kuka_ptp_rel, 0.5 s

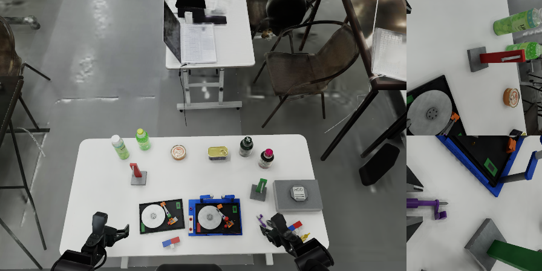R joints -18 -52 55 -70 -43 0 14, 409 -317 22, 56 41 -72, 59 -81 0, 29. L joints 24 33 10 -121 30 41 -4, 381 321 154, 72 -17 -67, -23 -97 0, 105. Camera 70 -49 1437, 49 2 -87, 3 -100 0

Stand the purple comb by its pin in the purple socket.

R: PTP_REL {A1 -0.02, A2 0.30, A3 0.08, A4 0.71, A5 0.27, A6 -0.98, A7 0.14}
R: GRIP(0.0)
